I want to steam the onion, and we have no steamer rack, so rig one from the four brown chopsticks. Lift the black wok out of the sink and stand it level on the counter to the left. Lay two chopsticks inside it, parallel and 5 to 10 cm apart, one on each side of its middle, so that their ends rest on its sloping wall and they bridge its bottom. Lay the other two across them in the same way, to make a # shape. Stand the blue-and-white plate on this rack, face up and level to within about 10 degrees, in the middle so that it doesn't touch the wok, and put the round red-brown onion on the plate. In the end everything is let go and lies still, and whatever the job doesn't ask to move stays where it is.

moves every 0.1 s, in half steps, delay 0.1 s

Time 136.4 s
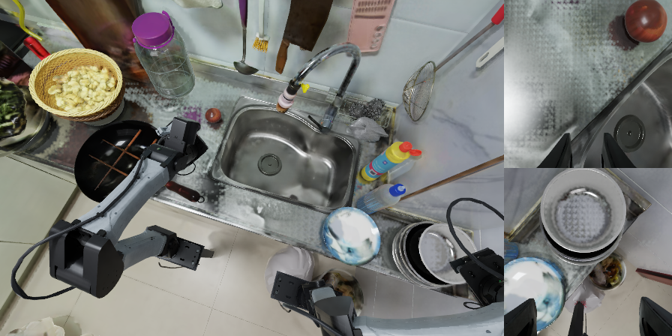C569 R610624243544589514540495408068 L455675337510580559576456548022

L670514414494538462500
L663514408492538463500
L658520397489538466500
L652526388487538468500
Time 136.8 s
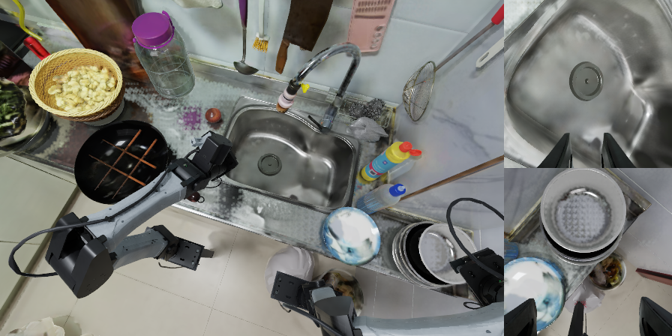C569 R610624243544589514540495408068 L483676326537575555575441529022

L646534380482538472500
L637536374480538473500
L631536368479540475500
L624538360480540477500
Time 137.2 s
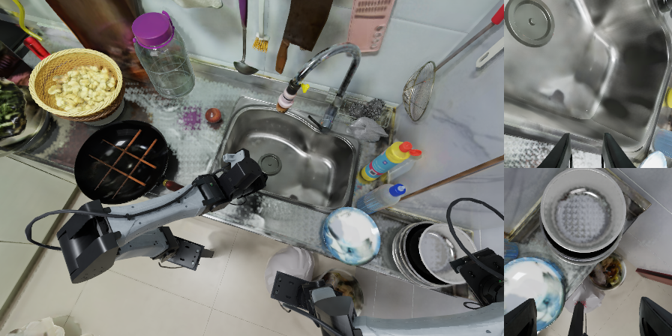C569 R610624243544589514540495408068 L509678310560568543569429515022

L615540352479540480500
L608542348477540480500
L598544351475540483500
L594544353476538485500
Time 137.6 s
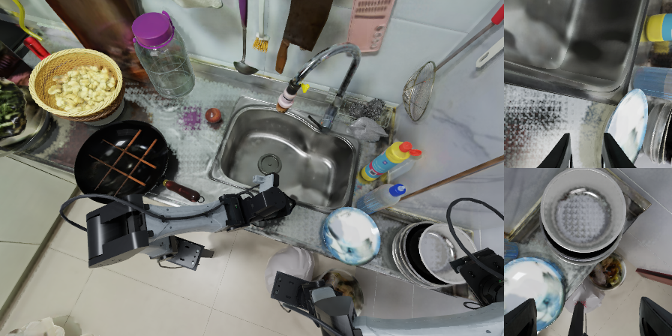C569 R610624243544589514540495408068 L531683289576560524561421507022

L583540375479532488500
L578530398484526489500
L566516440488518489500
L558514464493512492500
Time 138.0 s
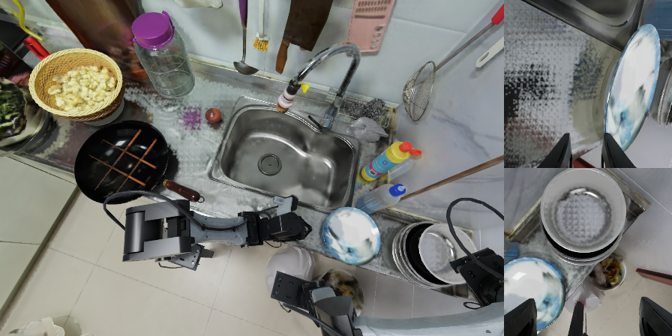C569 R610624243544589514540495408068 L544693272581558509557418505022

L539502477494510496500
L524492477496510495500
L517484475496510495500
L513486477496510495500
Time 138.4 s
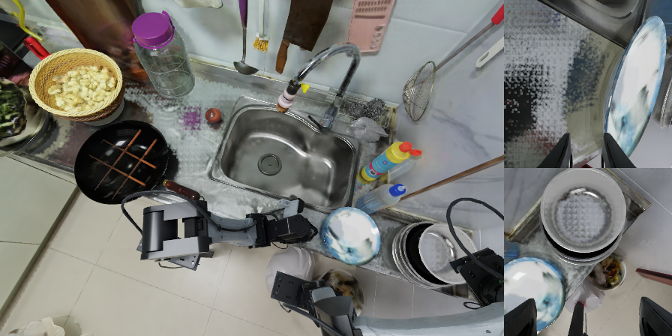C569 R610624243544589514540495408068 L548695272582557507557418506022

L513486477496510495500
L513486477496510495500
L510488480499508496500
L506492487
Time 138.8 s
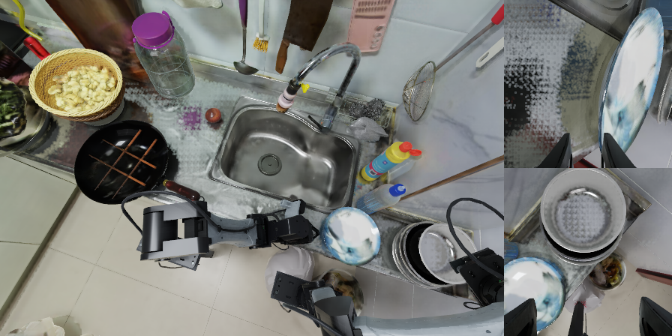C569 R610624243544589514540495408068 L549694270582556505556417505022

L504496494
L502496499
hold
hold
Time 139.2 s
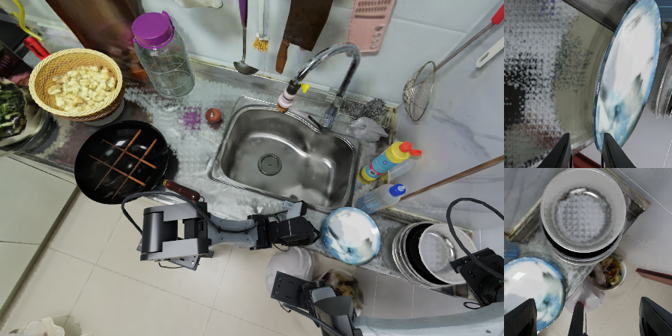C569 R610624243544589514540495408068 L550694269583556503556417505022

hold
L515506501
L528514501
L540524501
L540530501
L535526503
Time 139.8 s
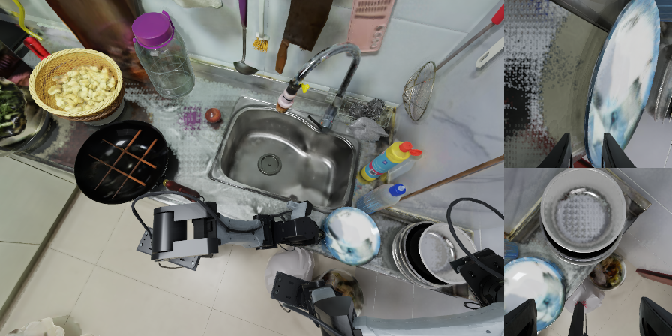C569 R610624243544589514540495408068 L555696269583555503555417505022

L526520502
L518516503
L513514502
L509512501
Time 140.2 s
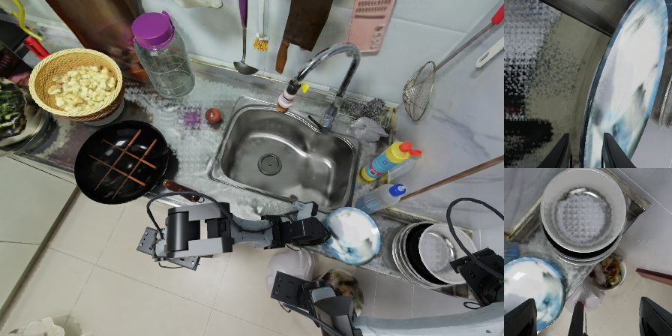C569 R610624243544589514540495408068 L559698269583555503555417504022

L503508501
L500506500500500500478
L500506500500500500478
L498508501499498503494
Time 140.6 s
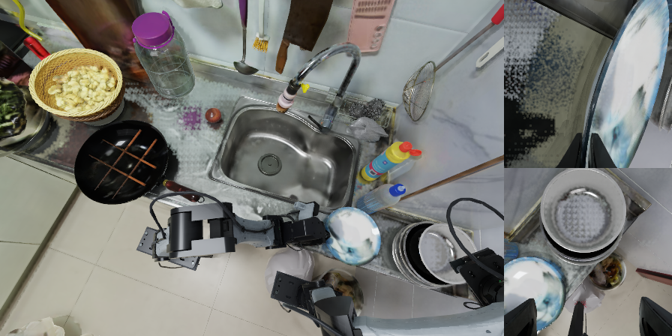C569 R610624243544589514540495408068 L561698269584554503554416505006

L492516501
L492516501
L492516501
L491492499500500500496
L490470495503500495496
L487452494501500491496
L487436492502500487496
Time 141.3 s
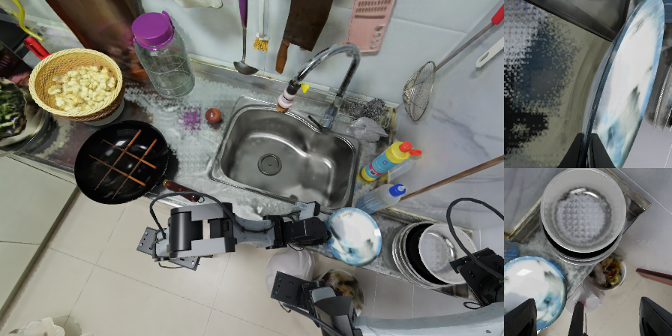C569 R610624243544589514540495408068 L561698269584554503554416505005

L490438495502500487496
L497440499501498485496
L503442503503498484496
L503442503503498484496
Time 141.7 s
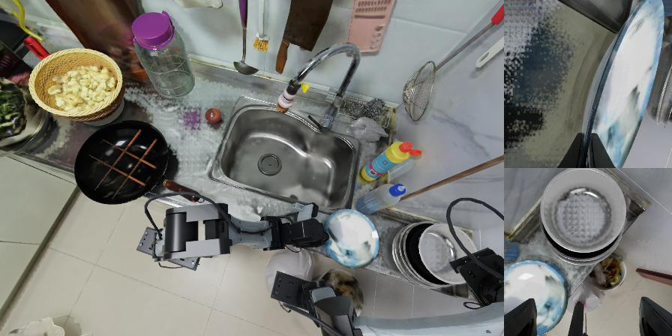C569 R610624243544589514540495408068 L559697268584555502555416505005

L503442503503498484496
L503442503503498484496
L508444504503498484496
L512450504501498485496
L509466503501500489496
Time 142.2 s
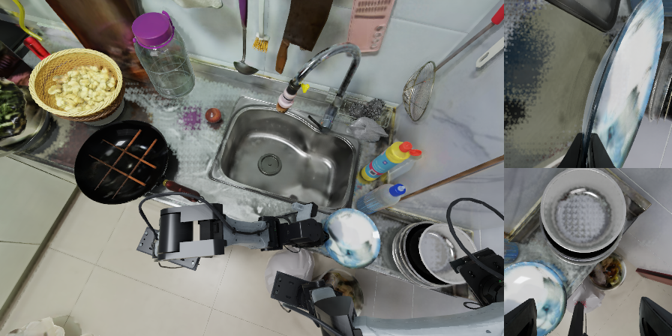C569 R610624243544589514540495408068 L558693268586552503552414504005

L503488503
hold
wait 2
L489486497
L477468495500500500496
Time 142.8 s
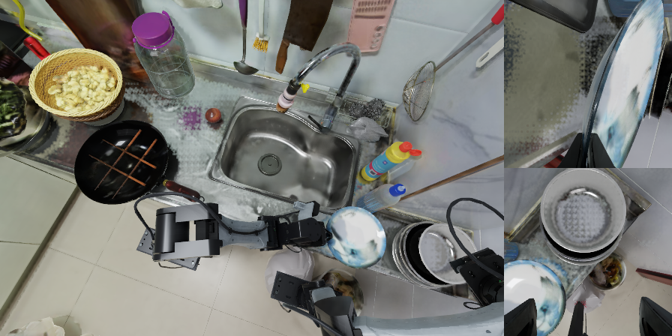C569 R610624243544589514540495408068 L559690268587549503549413504005

L451440504501496502496
L436418517500492500496
L415408543501488497496
L403410564501484497496
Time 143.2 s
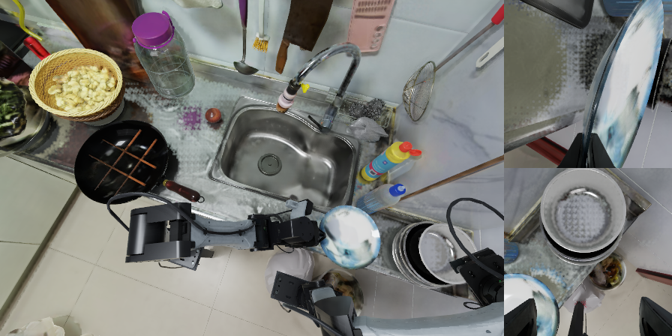C569 R610624243544589514540495408068 L550681267586551504551414504005

L389428592502478499496
L384442600503478501496
L380454597501480504496
L379462591501482504496
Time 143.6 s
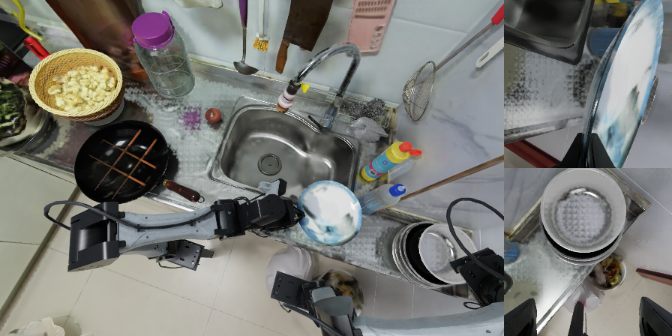C569 R610624243544589514540495408068 L531666282585550517549413510005

L377466585501484502496
L375470582499486503496
L373476576499488504496
L374480571499490504496
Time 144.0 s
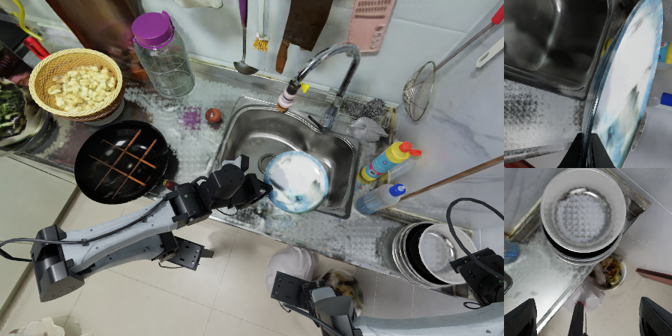C569 R610624243544589514540495408068 L507658299580551531548414517005

L373482561499492503496
L373480557499494503496
L375474550502496499496
L379462547505498496496
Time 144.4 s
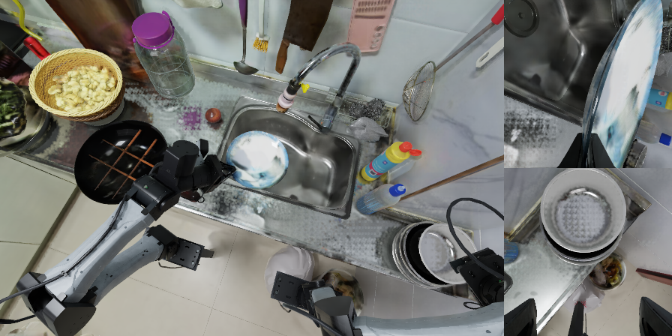C569 R610624243544589514540495408068 L481658312571557542549418529005

L380446544510500492496
L380438544514502491496
L377446541515504493496
L374454540515504493496
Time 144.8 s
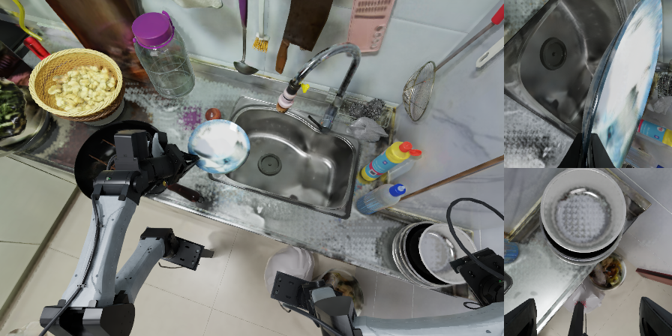C569 R610624243544589514540495408068 L454655319561559552545420538005

L370460535517502494496
L365462532522500495496
L361462525524498496496
L356468523522494497496
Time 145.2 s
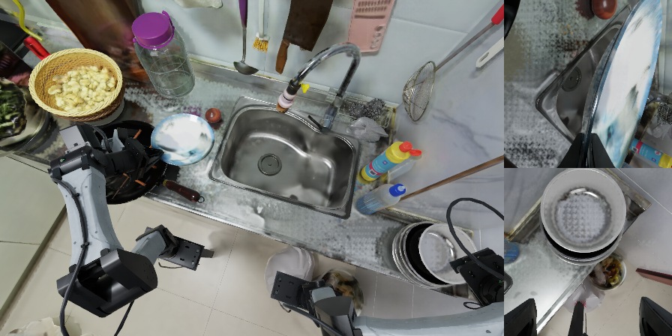C569 R610624243544589514540495408068 L428654323554562557542422546005

L353478515520490497496
L351484509520486497496
L351498497518480496496
L351508490517476494496
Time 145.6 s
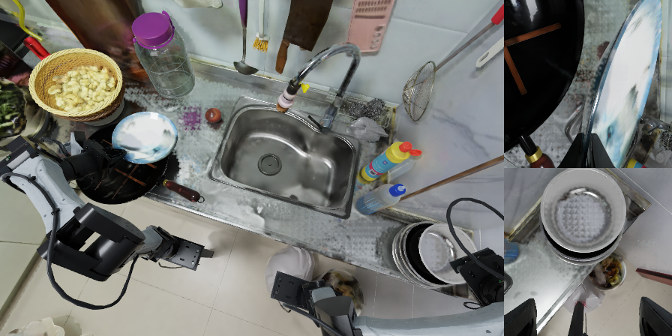C569 R610624243544589514540495408068 L401654322543563564540423549005

L372528483515476493496
L391544483515478493496
L429554490513484489496
L460566494509490484496
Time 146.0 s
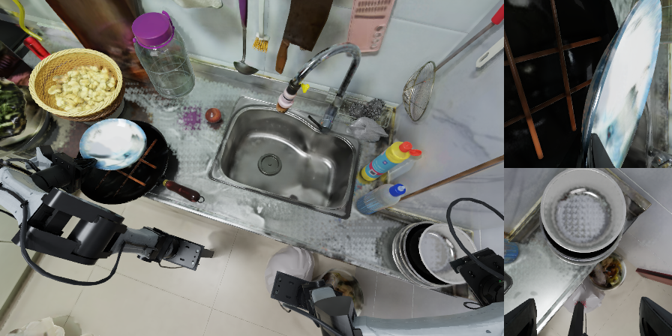C569 R610624243544589514540495408068 L378660317529563572538424552005

L494570500506496473496
L508568504503498463496
L510560505502498461496
L510554505502496461496
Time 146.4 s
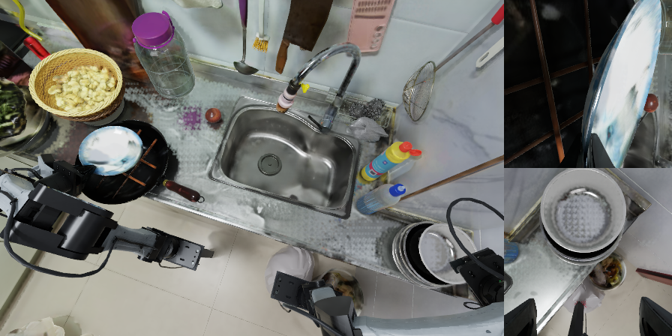C569 R610624243544589514540495408068 L374670316529563572535423554005

L510546505503496463496
L512540504503496465496
L512526504505496471496
L512514504508496474496
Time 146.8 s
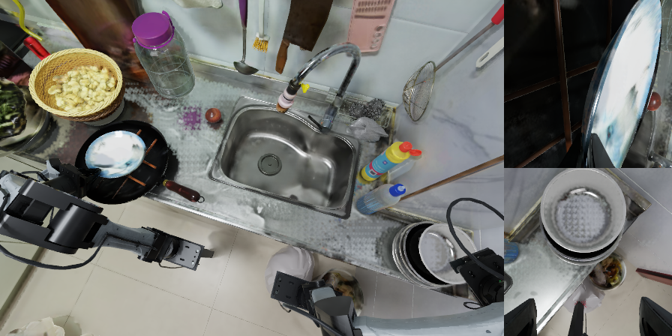C569 R610624243544589514540495408068 L374677316534563569528423557005

L512508504510496478496
L513508506510496478496
L513508506510494478496
L513508506509494476496
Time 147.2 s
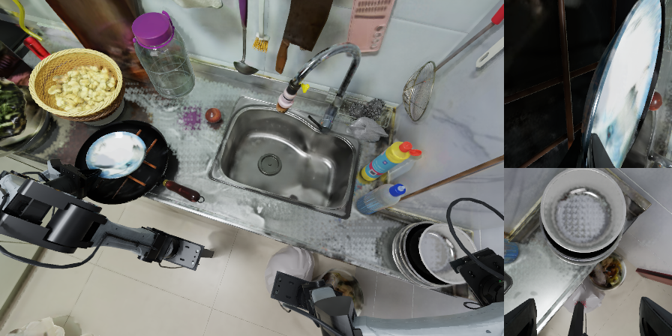C569 R610624243544589514540495408068 L374678316535563569528422557005

L513504506508496479496
L509496509509496484496
L505490509509498491496
L503490508507498496496
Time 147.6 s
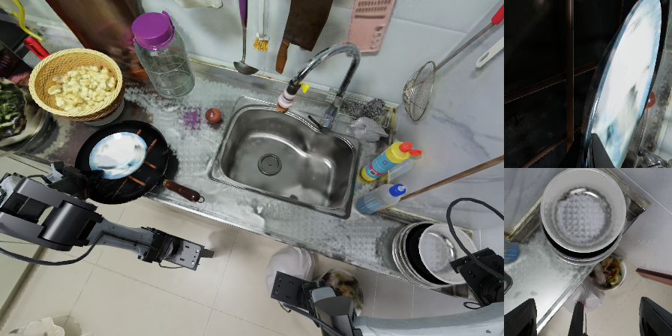C569 R610624243544589514540495408068 L375679317538559571521420556005

L503494503
hold
hold
hold
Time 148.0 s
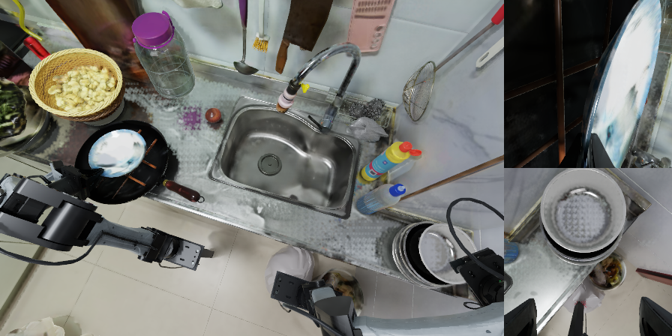C569 R610624243544589514540495408068 L375678317539557573520418554005

hold
L501506496
L502510493
L502512493
L502514493
